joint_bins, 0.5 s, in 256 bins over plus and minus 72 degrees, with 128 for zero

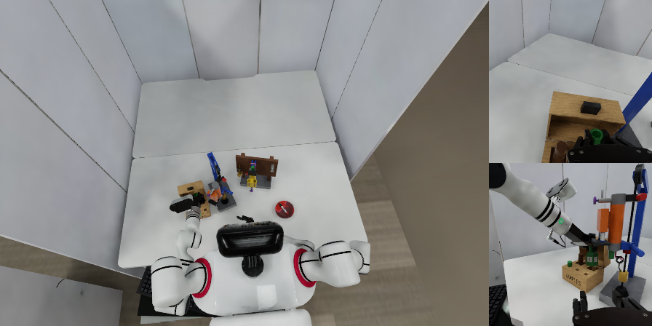R joints 5 101 -158 -81 -148 24 170, 263 42 121, 51 82 -26, 85 -53 0, 45. L joints 13 -126 113 107 15 -45 -40, 416 226 128, 80 4 -60, 19 -96 19, 20. Camera -112 20 1326, 49 -3 -87, -10 -100 -2

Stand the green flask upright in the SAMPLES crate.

128 128 128 128 128 128 128 183 125 132 130 126 130 127 121 35
